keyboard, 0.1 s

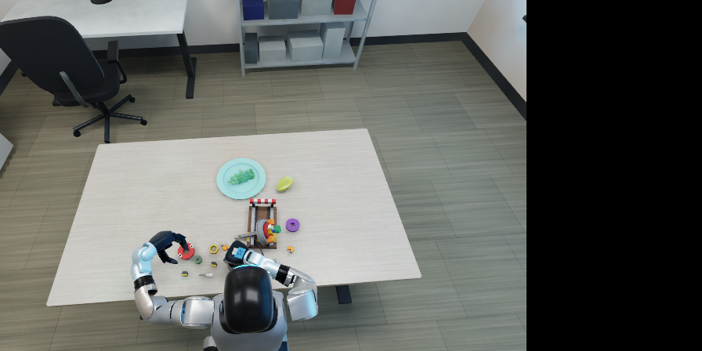R -112 1162 361, -9 91 -41, -96 2 26, 21, tips -54 68 112, -50 95 119, -62 49 36. L -322 1067 370, 50 81 -30, 51 1 86, 47, tips 4 53 125, 5 109 132, 42 42 54. Camera 1215, -1 83 56, 100 1 0

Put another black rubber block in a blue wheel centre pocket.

R> x15 L> z5
